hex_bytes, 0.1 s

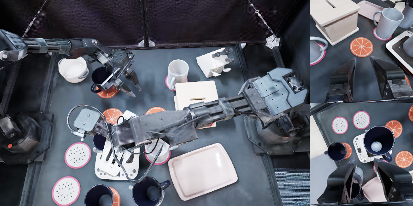R -124 591 160, -43 90 9, 34 7 94, 37. L -83 734 419, 68 53 -51, -56 -8 -82, 28. Camera 839, -1 89 45, 100 2 0

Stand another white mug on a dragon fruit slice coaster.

8198398008008008006287F98BC7EA7C97FF7F0887
